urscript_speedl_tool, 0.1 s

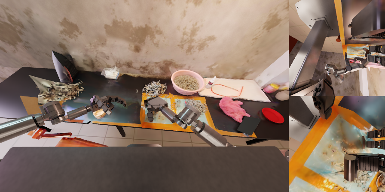R 55 662 353, -11 95 -28, -7 -29 -96, 124, tips -60 -28 152, -103 -169 146, -78 -189 142, -6 -90 64. L -189 563 322, 78 6 -62, 42 68 59, 128, tips -61 47 147, -94 191 127, -73 217 120, -11 105 33. Base. Camera 704, 0 79 61, 100 0 0

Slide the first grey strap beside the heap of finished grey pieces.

speedl(in_tool([0.006, 0.039, 0.014, 0.01, -0.03, 0.12]), a=5) # right
rq_move(0) # right
set_thumb([0.000, 0.000, 0.000]) # right
set_index([0.000, 0.000, 0.000]) # right
set_middle([-0.015, -0.022, -0.005]) # right
set_ring([0.000, 0.000, 0.000]) # right
speedl(in_tool([0.000, 0.000, 0.000, 0.00, 0.00, 0.00]), a=5) # left
rq_move(2) # left
set_thumb([0.000, 0.000, 0.000]) # left
set_index([0.000, 0.000, 0.000]) # left
set_middle([0.000, 0.000, 0.000]) # left
set_ring([0.000, 0.000, 0.000]) # left
set_base([0.000, 0.000, 0.00])
